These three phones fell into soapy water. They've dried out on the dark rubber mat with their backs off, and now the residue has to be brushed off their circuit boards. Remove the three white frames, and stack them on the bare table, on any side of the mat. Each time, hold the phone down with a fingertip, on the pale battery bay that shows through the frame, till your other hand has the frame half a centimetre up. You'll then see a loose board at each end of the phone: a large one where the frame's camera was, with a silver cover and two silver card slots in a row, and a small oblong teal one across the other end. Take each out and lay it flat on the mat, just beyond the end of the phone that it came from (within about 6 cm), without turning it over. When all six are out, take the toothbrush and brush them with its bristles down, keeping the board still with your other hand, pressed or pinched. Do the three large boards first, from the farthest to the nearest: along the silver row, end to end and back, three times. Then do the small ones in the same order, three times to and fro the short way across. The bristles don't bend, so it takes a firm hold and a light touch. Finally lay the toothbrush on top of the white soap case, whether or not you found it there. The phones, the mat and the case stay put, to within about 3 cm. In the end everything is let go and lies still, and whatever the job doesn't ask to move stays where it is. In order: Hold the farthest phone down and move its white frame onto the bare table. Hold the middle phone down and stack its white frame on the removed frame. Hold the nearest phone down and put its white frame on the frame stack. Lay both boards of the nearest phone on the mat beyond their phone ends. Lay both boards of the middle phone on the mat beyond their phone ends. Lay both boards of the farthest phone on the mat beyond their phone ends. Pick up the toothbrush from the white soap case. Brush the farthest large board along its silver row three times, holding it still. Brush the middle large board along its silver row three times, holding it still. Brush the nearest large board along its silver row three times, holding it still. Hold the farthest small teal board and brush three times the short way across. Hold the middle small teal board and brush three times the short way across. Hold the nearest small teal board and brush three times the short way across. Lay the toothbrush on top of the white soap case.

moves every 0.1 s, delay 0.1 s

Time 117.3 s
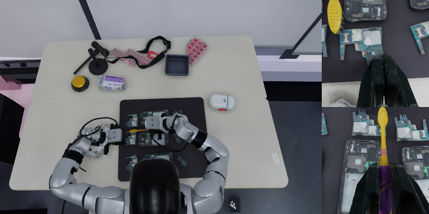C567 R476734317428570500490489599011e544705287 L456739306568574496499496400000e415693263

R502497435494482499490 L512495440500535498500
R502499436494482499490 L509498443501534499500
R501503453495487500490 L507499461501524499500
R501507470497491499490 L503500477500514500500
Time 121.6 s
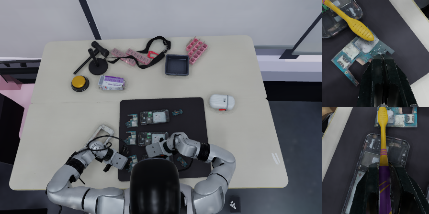C567 R479741287437572470461504592011e549709282 L461744281561572467453499412000e414693258

R494500525512510503490 L499507498498498502500
R495499529514512503490 L499507498498498502500
R497498520509508502490 L499507498498498502500
R499499511505504500490 L499507498498498502500
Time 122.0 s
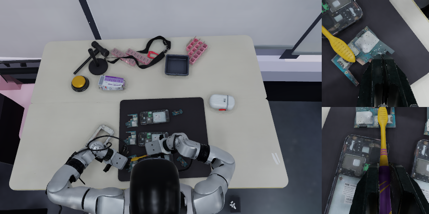C567 R477741294432572484470493595011e549710281 L461744281561572467453499412000e414693258

R502499495497498499490 L499507498498498502500
R504500484492494498490 L499507498498498502500
R506500476488490497490 L499507498498498502500
R507500472487489496490 L499507498498498502500
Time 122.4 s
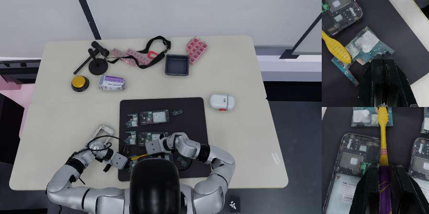C567 R478741293433572481468495595011e549709281 L461744281561572467453499412000e414693258

R505499481491492497490 L499507498498498502500
R503500490495496499490 L499507498498498502500
R499500505503502501490 L499507498498498502500
R495500517508507502490 L499506498498498502500
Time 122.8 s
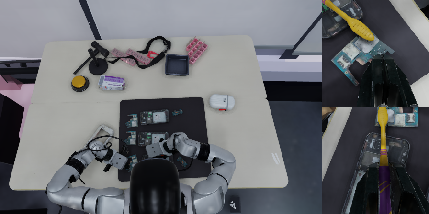C567 R479741287437572470461504592011e549709282 L461744281561572467453499412000e414693258

R494499525512510503490 L499506498498498502500
R494498529514512503490 L499507498498498502500
R497498520509508502490 L499507498498498502500
R499498510505504501490 L499507498498498502500
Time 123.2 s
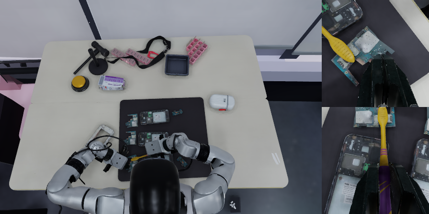C567 R477741294432572484470493595011e548710281 L461744281561572467453499412000e414693258

R502499494497498499490 L499507498498498502500
R504500484492494498490 L499507498498498502500
R506500476488490497490 L499507498498498502500
R507500472487489497490 L499507498498498502500
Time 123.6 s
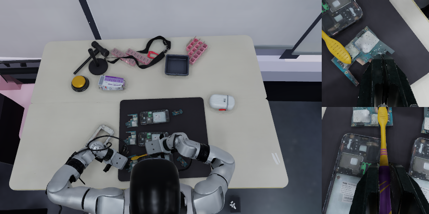C567 R478741293434572481468495595011e548709281 L461744281561572467453499412000e414693258

R505500481491492498490 L499507498498498502500
R502499490495496499490 L499507498498498502500
R498499505503502501490 L499507498498498502500
R495500517509507502490 L499507498498498502500
